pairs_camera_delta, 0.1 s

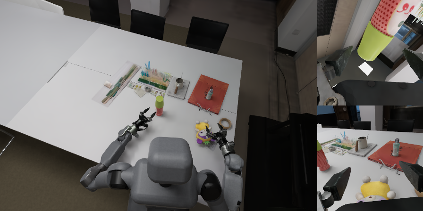R 381 138 1188, -21 -66 72, 98 -19 11, 88. L -48 35 1322, 69 -67 28, -61 -33 72, 88. Camera 1289, 2 -54 -84

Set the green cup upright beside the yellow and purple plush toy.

L: position x=+1 y=+1 z=+1 rotation rx=+17.8 ry=-17.0 rz=+7.3
